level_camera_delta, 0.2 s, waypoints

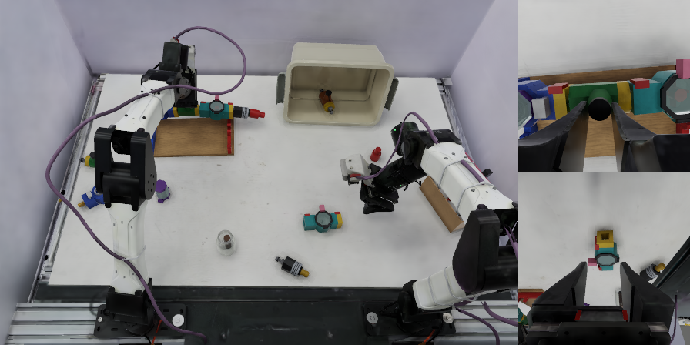R 262 838 435, -57 82 -2, 3 0 -100, 42. L -192 841 748, 1 76 65, 100 -1 0, 20. Camera 954, 1 85 52, 100 -1 0

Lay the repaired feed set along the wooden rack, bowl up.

R500500500500500500500 L498510493498499501480
